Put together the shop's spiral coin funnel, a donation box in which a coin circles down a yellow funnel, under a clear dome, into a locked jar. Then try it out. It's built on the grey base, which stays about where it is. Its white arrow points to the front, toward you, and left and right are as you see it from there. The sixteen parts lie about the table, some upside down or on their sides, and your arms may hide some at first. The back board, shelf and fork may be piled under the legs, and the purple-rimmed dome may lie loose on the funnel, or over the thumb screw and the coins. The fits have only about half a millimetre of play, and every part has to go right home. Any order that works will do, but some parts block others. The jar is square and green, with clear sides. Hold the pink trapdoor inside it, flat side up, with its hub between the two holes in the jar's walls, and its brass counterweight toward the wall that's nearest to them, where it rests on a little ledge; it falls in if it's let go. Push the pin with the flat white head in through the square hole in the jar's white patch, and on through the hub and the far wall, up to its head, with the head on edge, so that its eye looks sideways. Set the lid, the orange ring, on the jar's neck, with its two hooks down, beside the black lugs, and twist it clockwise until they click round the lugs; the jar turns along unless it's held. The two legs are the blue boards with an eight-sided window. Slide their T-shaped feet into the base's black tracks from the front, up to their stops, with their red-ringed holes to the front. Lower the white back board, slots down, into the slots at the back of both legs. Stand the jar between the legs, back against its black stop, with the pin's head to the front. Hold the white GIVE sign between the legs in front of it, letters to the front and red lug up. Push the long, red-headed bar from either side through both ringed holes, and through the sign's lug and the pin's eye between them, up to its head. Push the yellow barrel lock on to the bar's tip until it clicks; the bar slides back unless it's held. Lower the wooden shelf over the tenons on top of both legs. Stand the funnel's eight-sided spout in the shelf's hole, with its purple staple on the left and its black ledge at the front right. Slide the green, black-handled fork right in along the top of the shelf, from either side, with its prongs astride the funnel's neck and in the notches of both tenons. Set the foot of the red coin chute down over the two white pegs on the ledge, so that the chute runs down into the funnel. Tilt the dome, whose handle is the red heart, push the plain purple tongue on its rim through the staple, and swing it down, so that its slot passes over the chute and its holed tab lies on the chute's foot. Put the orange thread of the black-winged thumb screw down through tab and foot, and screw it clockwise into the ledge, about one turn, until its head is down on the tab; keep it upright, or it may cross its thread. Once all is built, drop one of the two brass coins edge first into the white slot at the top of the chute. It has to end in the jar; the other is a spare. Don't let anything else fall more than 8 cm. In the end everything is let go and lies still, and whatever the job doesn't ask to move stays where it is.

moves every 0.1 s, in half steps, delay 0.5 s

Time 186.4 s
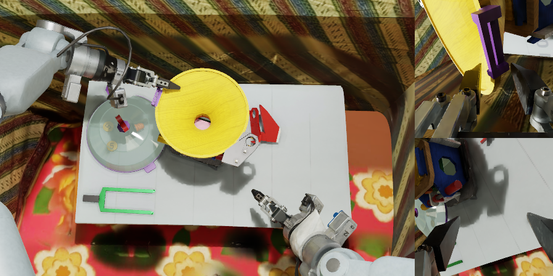C575 R528807297458569559562570464072e631697239 L482786356587549491457583536031e403685300

L462472484491480513500
L480484476490476517500e463424469
L491486467488476517500e471424471
L489486467488476519500
L476488456485464528500
L471486445483456534500
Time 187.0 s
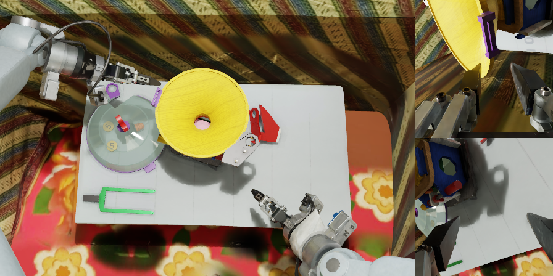C575 R528807297458569559562570464072e631697239 L470780357584554496450581531031e396677296

L469494427487466535537e481412448
L464506419494476539537e498422462
L451526410502490542526
L448538403506502540508
L437556394510512541500
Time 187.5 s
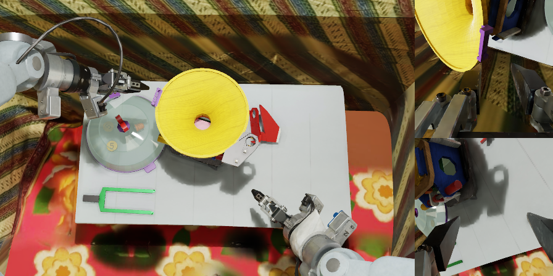C575 R528807297458569559562570464072e631697239 L464778352568572513427568504031e387660286

L431566388512518545500
L436576384510516539500
L445580385509512533500
L451588388504506526500
L462590393502502518500
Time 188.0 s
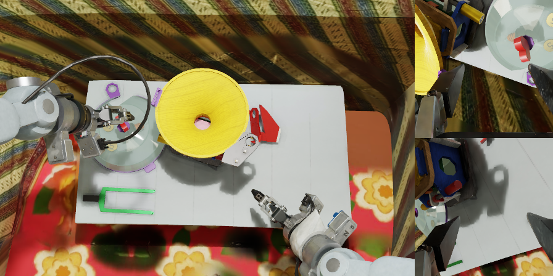C575 R528807297458569559562570464072e631697239 L451785334535591523408538494067e385645278

L462598401501498514500
L464606397499496512500
L478568434499498506500e491584513
L494524475e483534494
L500502504
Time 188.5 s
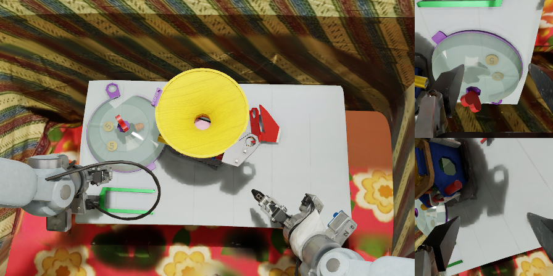C575 R528807297458569559562570464072e631697239 L436804310509594532400508506067e389651284

hold
hold
hold
hold
L498504502
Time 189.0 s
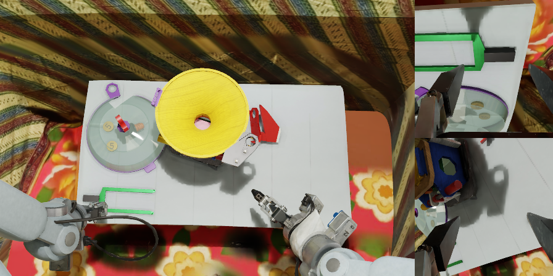C575 R528807297458569559562570464072e631697239 L431819295503594533400501505067e390668291

L498510504
L498512504
L500508504e474516480
L502508504e470516477
L500510504
L500512504
L498508502
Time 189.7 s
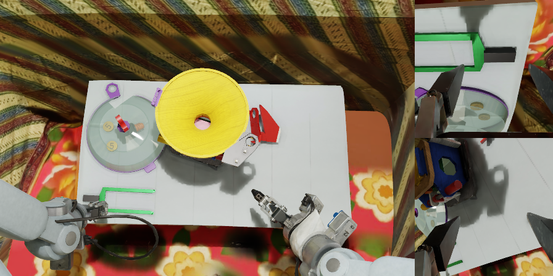C575 R528807297458569559562570464072e631697239 L430821296503594533400501505067e390669291

L500508504e483514486
L502510504e480516484
L500512504
L500508502
L500510502
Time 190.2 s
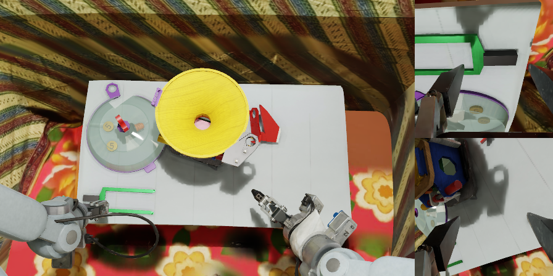C575 R528807297458569559562570464072e631697239 L430823296502594533400501505067e386673288

L502512504
L501512506e489514491
L500508504e485512487
L498508502
L500510504
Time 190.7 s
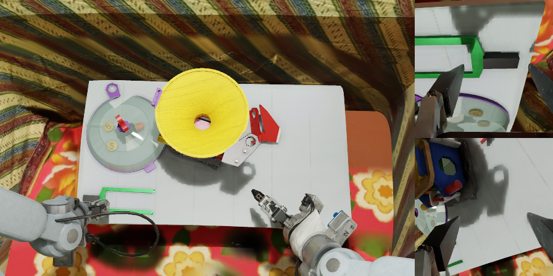C575 R528807297458569559562570464072e631697239 L430825297502594533400501505067e384676286

L500512504
L502508502
L502504500
Le493502493
Le493502493
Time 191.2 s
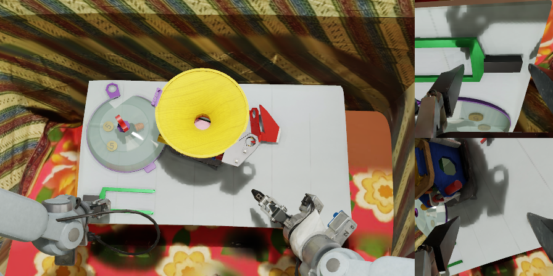C575 R528807297458569559562570464072e631697239 L430828298503594533400501505067e383678285

hold
hold
L498500500498500500470
L498500500500500500470
L500498504502500500478
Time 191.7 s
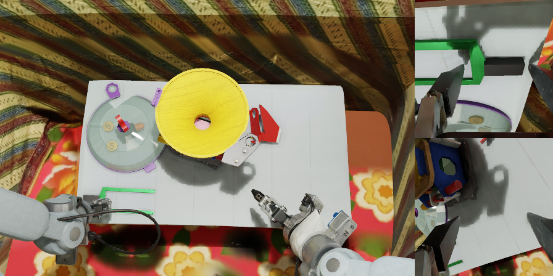C575 R528807297458569559562570464072e631697239 L431829298503594533400501505067e383680285

L500500502500500500484
L500500498500500500484
L500500500500500500484
hold
hold
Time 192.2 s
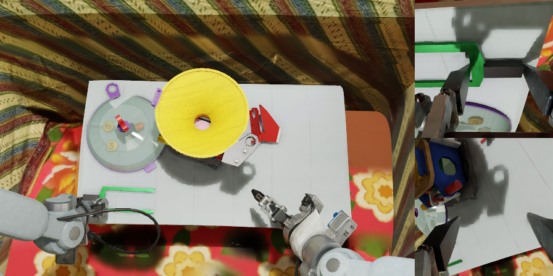C575 R528807297458569559562570464072e631697239 L431829298503594533400501505053e382679285

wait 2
L500476498
L500450500
L506434518502506500490
L509432533502512502490
L516434565505522506490
L522438586507528505490
L529440610508524503490
L524442620506516503490
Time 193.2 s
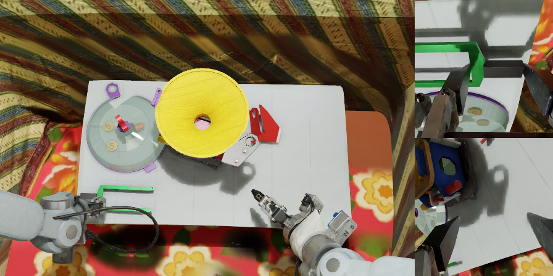C575 R528807297458569559562570464072e631697239 L430823299502594533400501506053e381674283

L531444634506510499490
L534446643504506498490
L529458634
L526468626504504502490
L522488604500504504490
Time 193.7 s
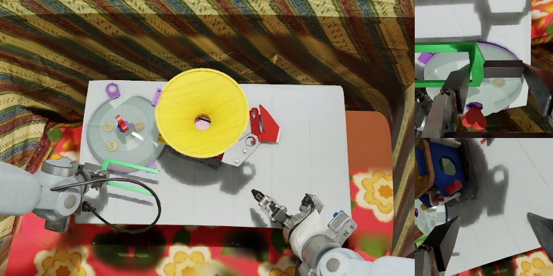C575 R528807297458569559562570464072e631697239 L435809316505594534403497524053e384660283

L523498592498504504490
L524508566
L524512544
L515510515
L507502505
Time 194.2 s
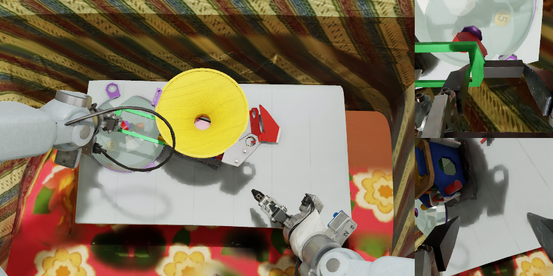C575 R528807297458569559562570464072e631697239 L442799345507594534404497529053e393654289

hold
hold
L502504500
L504508498
L504510496
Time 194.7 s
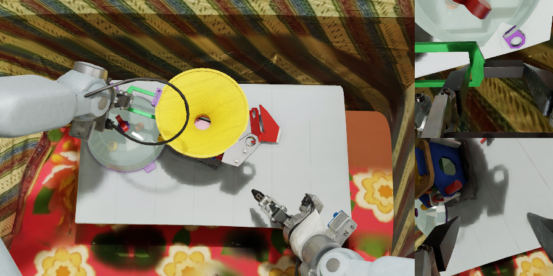C575 R528807297458569559562570464072e631697239 L447801357506594533405495531053e401657296

L504508496
L508506497498500498490
L510506495
L512506495
L513506493
L515506490500500498490
L513506489
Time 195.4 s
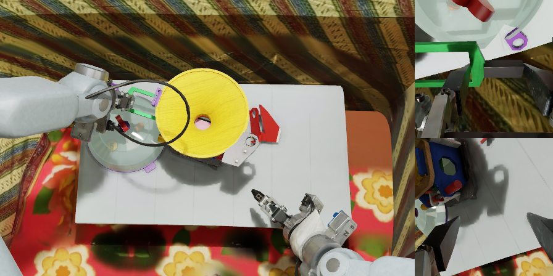C575 R528807297458569559562570464072e631697239 L448802356507594533405496531053e402658296

L511506489
L500500500500500500490
hold
hold
hold
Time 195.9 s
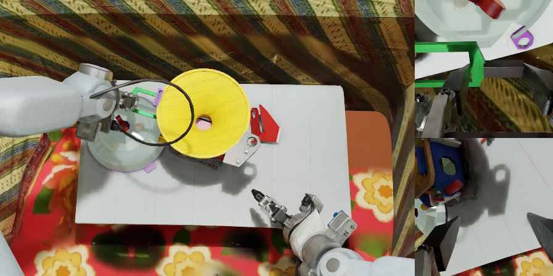C575 R528807297458569559562570464072e631697239 L450803356507594533405497530053e402659297

L496498500
L492496501
L492496501
L492498499
L492502497498502500490
L494502497
L494498503
L494498503
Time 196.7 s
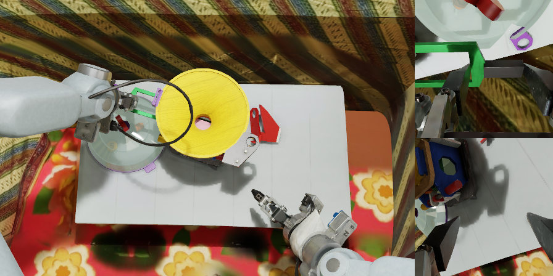C575 R528807297458569559562570464072e631697239 L450803356507594533405497530053e402659297

L494498503
L494498503
L496498502
L496498502
hold
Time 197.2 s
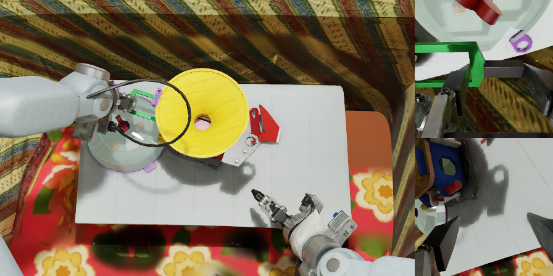C575 R528807297458569559562570464072e631697239 L449803356508594532405497531053e402658296

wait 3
L500502500
L502502498
L504502498
L506504497
L510504495
L512504495
L516504494
L517504492500500498490
L515504492
L515504490
L517504492498500496490
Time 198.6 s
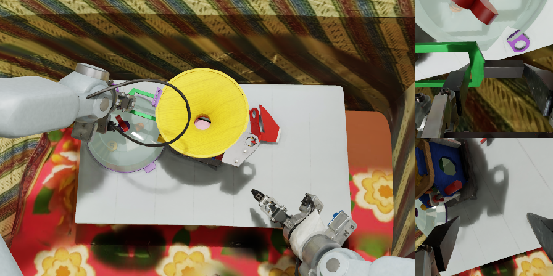C575 R528807297458569559562570464072e631697239 L448803356507594532405496531053e402658296

L519506490
L517506492
L520504494
L519504492
L515504492
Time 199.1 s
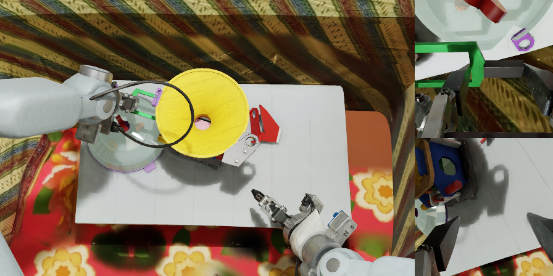C575 R528807297458569559562570464072e631697239 L451803355508594533405497530053e402659297

L500500500
L500500500
hold
hold
hold
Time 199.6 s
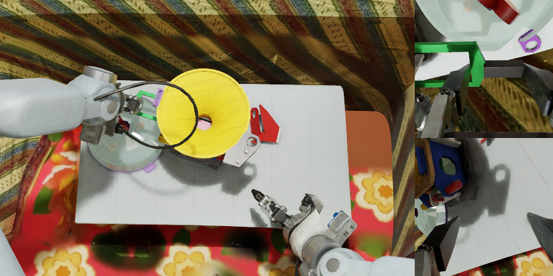C575 R528807297458569559562570464072e631697239 L453804355508594532405498530053e403659297

L508500497
L514502497
L512502497
L514502497
L516502494
L516502494
L500500500
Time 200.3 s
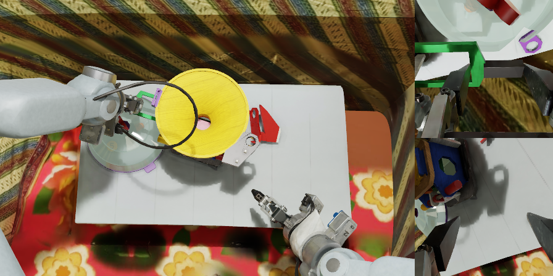C575 R528807297458569559562570464072e631697239 L453804354508594532405498530053e403659297

L500500500
hold
hold
hold
L506500499
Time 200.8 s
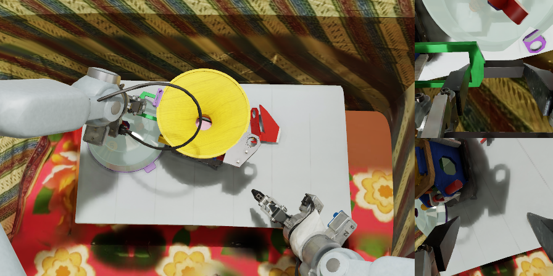C575 R528807297458569559562570464072e631697239 L455804354509594532405498530053e404659298

L510500497
L512500497
L512502497
L512502497
L512502495
L510502497
L506502497
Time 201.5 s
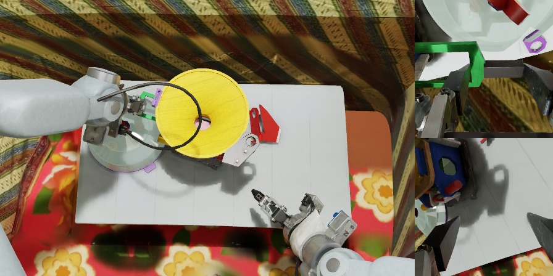C575 R528807297458569559562570464072e631697239 L455804354508594532405498530053e404660298

L504502498
hold
hold
hold
hold
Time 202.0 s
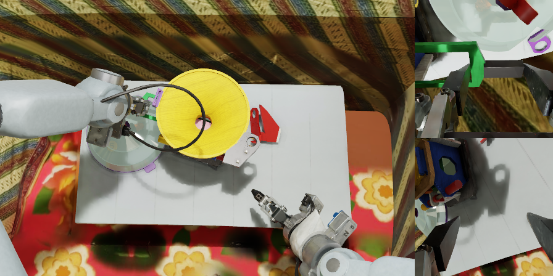C575 R528807297458569559562570464072e631697239 L457804353509594532405498530053e405660298

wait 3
L500500500500498500514
L498500500500500502507
L500500500511502493505
L500500500521504484500
L491508487520504480500
L493508487520504480500
L495506488522502480500
L495508488522504480500
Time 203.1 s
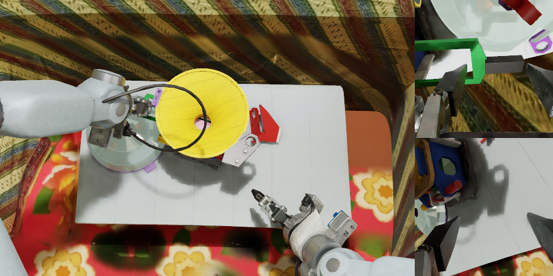C575 R528807297458569559562570464072e631697239 L458804354510594534405499530061e404660298

L495508486520504480500
L495510488520504480500
L499508488515504487500
L501508486510506495500
L509502491510506497500
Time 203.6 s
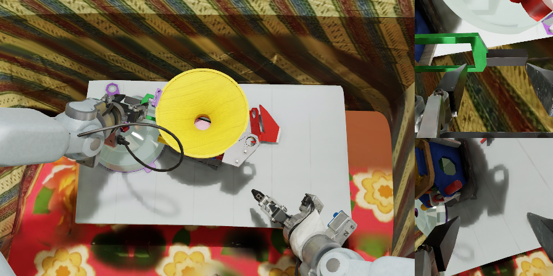C575 R528807297458569559562570464072e631697239 L458803355527580553407509535060e393666293

L509504491508506495500e481526486
L513502489508508495500e476528480
L517502486508508495500
L521500486507512493500
L500500500500500500500
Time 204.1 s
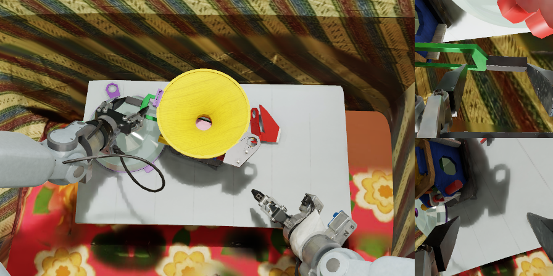C575 R528807297458569559562570464072e631697239 L459804353539567563410514540060e388673289

L500500500500500500500
L502494504
hold
hold
hold
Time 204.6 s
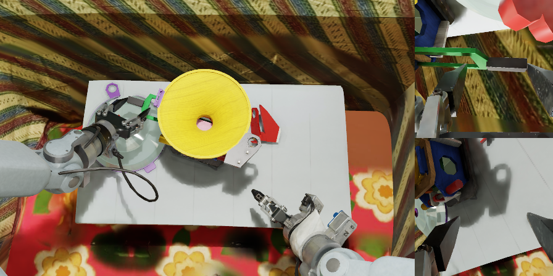C575 R528807297458569559562570464072e631697239 L459804352543562566412514545061e385678287

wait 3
L502500500
L506498499
L510496499
L516496496e485516485
L514494499e478518480
L514496497500502498500
L518496496502506498500
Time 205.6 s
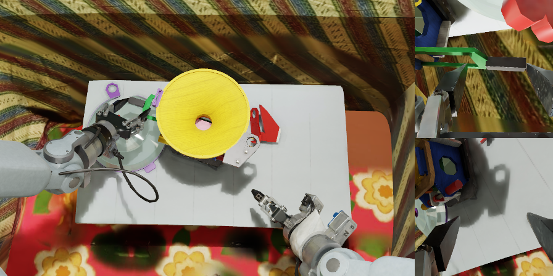C575 R528807297458569559562570464072e631697239 L460804352544561566412514545060e384678287

L516498494502506498500
L516498494502506498500e487516487
L516498494502508498500e484518483
L514498497502506496500
L514498497502506496500
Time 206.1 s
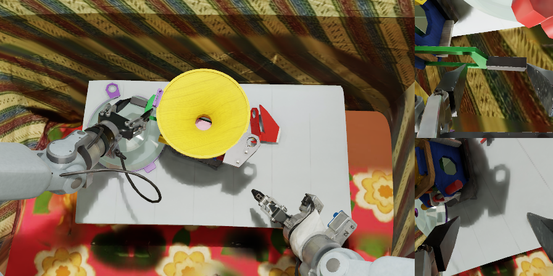C575 R528807297458569559562570464072e631697239 L462803352544561566412513547060e382681285

L514498495504508498500
L517496492504510498500
L513500493e491512491
L506500499e491510491
hold
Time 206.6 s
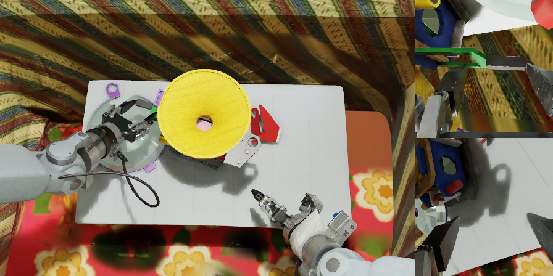C575 R528807297458569559562570464072e631697239 L464803350549559564416514552060e380683283

hold
hold
hold
L506498497502506498500
L507498493506512495500
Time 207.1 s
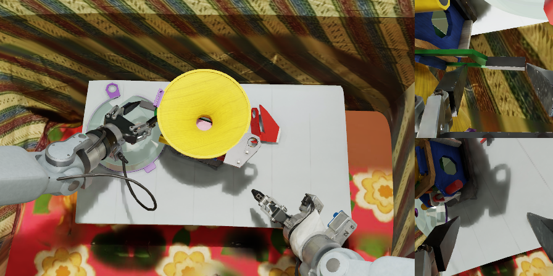C575 R528807297458569559562570464072e631697239 L466803349553558562418514556060e379685281

L503500494504510498500
L501502492502510498500
L507500491504514498500e486512483
L503500494504512500500e484514481
L505500493500512500500
L509496493500518500500
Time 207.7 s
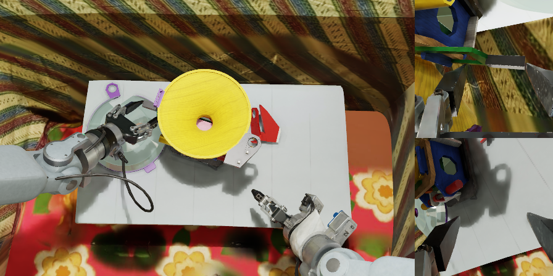C575 R528807297458569559562570464072e631697239 L468802349557555561422515560060e379685281

L510496495500518500500
L508498497500516500500
L510500495502514500500e500506498
L510502495502514502500e498508498
L510502495500514500500
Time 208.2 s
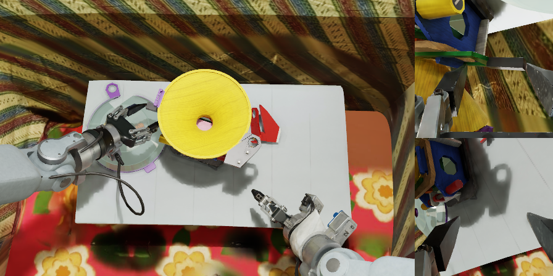C575 R528807297458569559562570464072e631697239 L470802346565554554430515569060e377687279

L512500497500512500500
L512502495500512500500
L513500493500510500500
L510500497500508500500
L514500497500508500500
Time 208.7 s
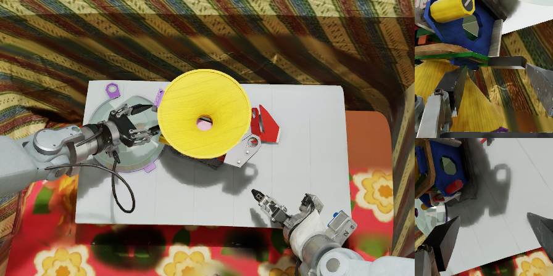C575 R528807297458569559562570464072e631697239 L472802344572553545440515579060e377687279

L514500499502506500500
L514500497502506500500e500506500
L516500494500506500500
L508498497
L504500498
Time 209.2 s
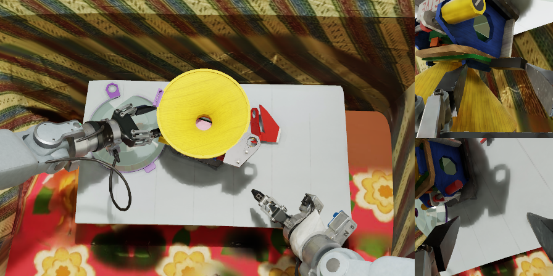C575 R528807297458569559562570464072e631697239 L474802343576553538447515583060e379687280

hold
hold
hold
hold
Le516482521
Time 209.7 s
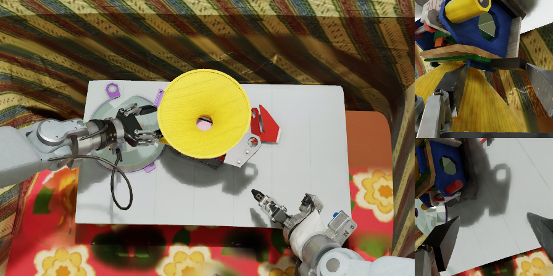C575 R528807297458569559562570464072e631697239 L477802342577553536450515585060e380687282

Le534466539
Le545460546
Le546462544
Le550466541
hold
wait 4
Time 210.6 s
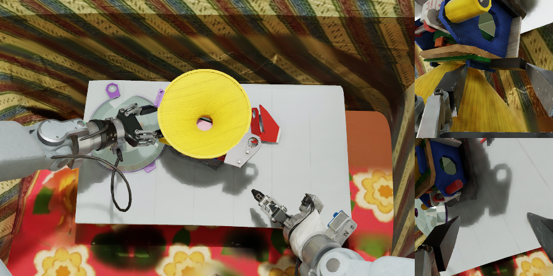C575 R528807297458569559562570464072e631697239 L477802342577553536450515585060e387681290

hold
R512516543514492477500 L480492496
R524530586530484453500 L457484494
R525532610537480444500 L447476487496502500465e443490449
R531538608535482442500e456552561 L452472479492506499465e438490444
R531538608533482443500e456560544 L487472469475520492475
R534540607533484445500 L518482458461536490493
R519524567521490468500 L527486471461534488500
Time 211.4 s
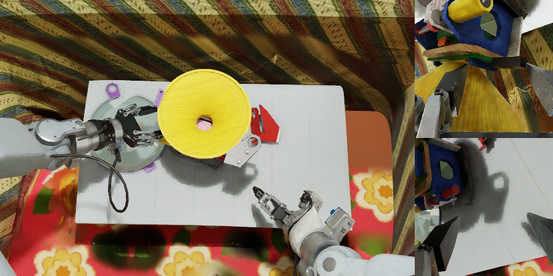C575 R530810302463569562571564471072e629699243 L475801341577553535451515586060e390678291

R510514521505498489500e495522492 L525496471462528486500
R504504500e509520471 L529500465464514481500
L533500467466500477500
L540498458467484469500
L548498455466472465500
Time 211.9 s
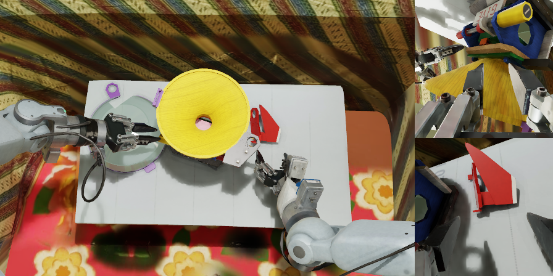C575 R536818329483560578596527499072e618710259 L472795329585553505471538588026e385678287

Re504514480 L544496454467466467500
Re506516475 L540492458469466471500
L535484466467472471500
L535480466465476469500
L532474473459480468500
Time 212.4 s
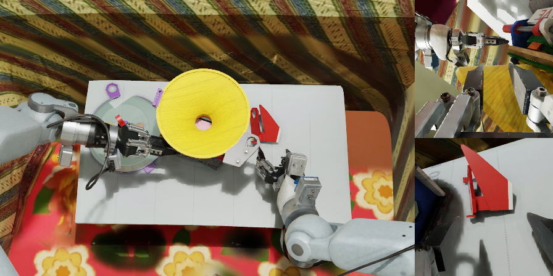C575 R537819330485560578597525500072e618713257 L482792319595529489487568572026e390690291

L529472471453484466500
Re502512484 L528464477450490463500
Re504514482 L530460473446494459500
L528456477442498457500e503552474
L526452477437502454500e503552470
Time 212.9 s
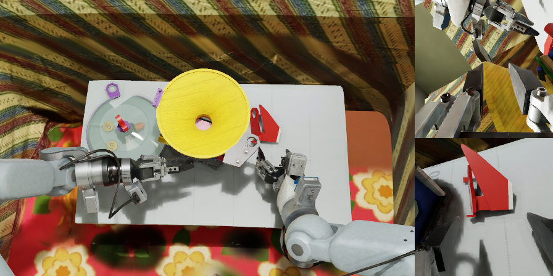C575 R537819330485560578597525500072e619715254 L493786310600501510495590544026e386704284

L521450486441502455500
L521454486446506459500
L521454484446506461500
Re503510486 L519454484448506461500e494540462
Re502512484 L520454482448506459500e489544451
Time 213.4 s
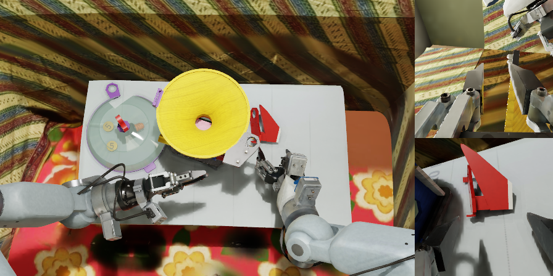C575 R538819330485560578597525500072e619716252 L499775305594473522528596496026e388716279

L515454489448504459500
L509474491468504477500
L505492493491502493500
Le495502490
L498504502e493502491
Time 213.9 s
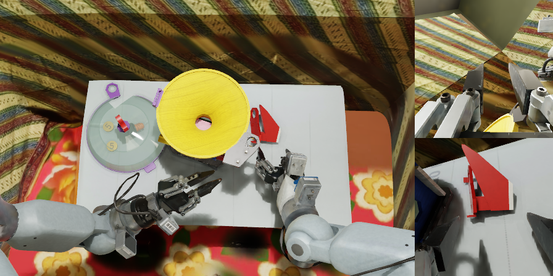C575 R537819330485560578597525500072e619717251 L504762302581454536558566452026e390725275

L498504502
L496504502
L498504500
L498504500
L498504500
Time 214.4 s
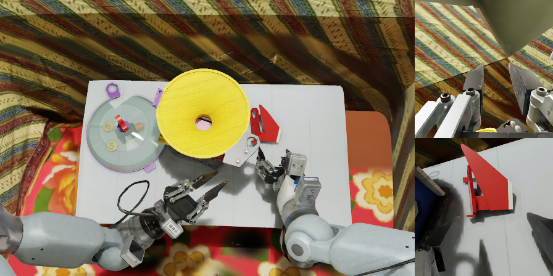C575 R537819330485560578597525500072e620717250 L505758301575450543566547441026e390729271

L498504500
L498504500
L498504502
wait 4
R498504504
R499508510
R499508510
R497508510
R497510510
R497508510
R499510510e495512494
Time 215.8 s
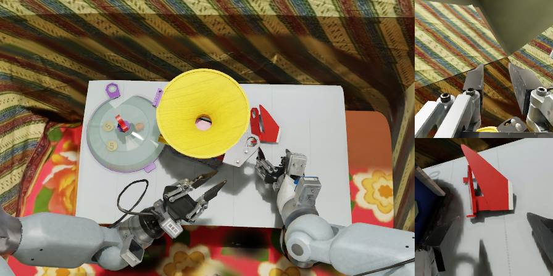C575 R537819330484560578597525500072e620718250 L505758301575450543565547441026e389729270

R497510512e495514494
R497508510
R497508510
R497510510
R499508508
